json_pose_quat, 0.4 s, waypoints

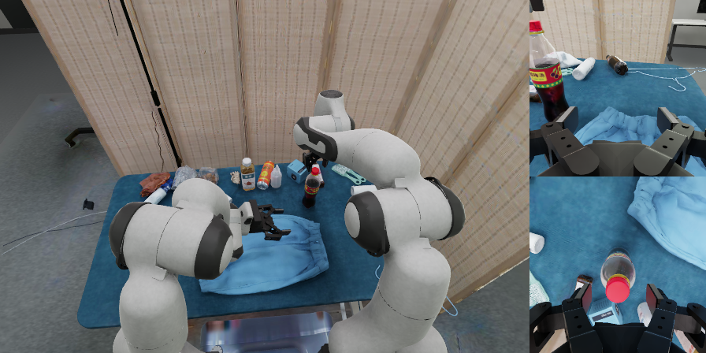R 635 -217 269, -1 0 -100, -36 93 1, 60. L 453 -76 169, 17 -94 -31, -98 -19 1, 85. Camera -107 28 1098, 65 -3 -76, -6 -100 -1
{"right": {"position": [0.635, -0.217, 0.269], "rotation": [0.007, 0.182, -0.983, -0.002], "gripper": 0.060}, "left": {"position": [0.453, -0.076, 0.169], "rotation": [0.377, 0.624, -0.515, 0.451], "gripper": 0.085}}

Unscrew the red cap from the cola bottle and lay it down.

{"right": {"position": [0.644, -0.216, 0.243], "rotation": [0.000, 0.180, -0.984, -0.001], "gripper": 0.056}, "left": {"position": [0.452, -0.076, 0.168], "rotation": [0.377, 0.624, -0.515, 0.450]}}
